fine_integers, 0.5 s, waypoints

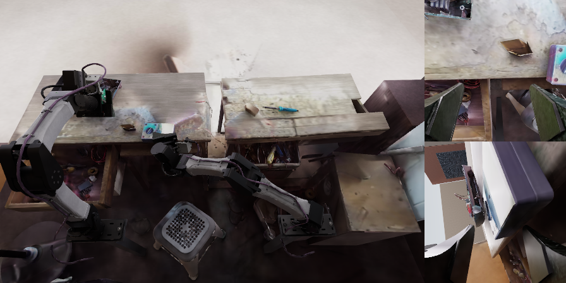R 381 204 39, 92 25 -29, -28 -9 -96, 62. L 425 411 172, 62 -1 -79, -2 -100 0, 86. Camera -183 -17 908, 53 -3 -85, -3 -100 1
38097,20367,3950,-15735,11878,-8937,6205,42544,41140,17187,29640,-270,10267,8574

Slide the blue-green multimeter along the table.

38699,19617,5061,-15920,12032,-9270,1988,43025,41206,17774,29546,-281,10618,8694
